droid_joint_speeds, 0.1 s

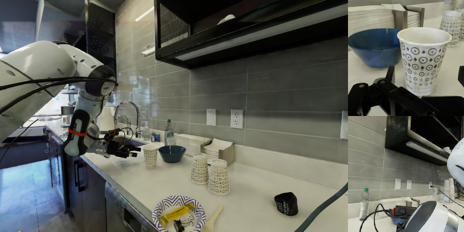R joints 0 41 51 -122 -102 72 -31, 542 199 82, 68 -71 -18, -72 -69 0, 83. Camera 118 -462 346, 73 68 -8, 68 -73 0

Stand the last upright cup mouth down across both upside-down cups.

[-0.05, 0.03, -0.06, 0.04, -0.09, 0.07, -0.03, 0.00]
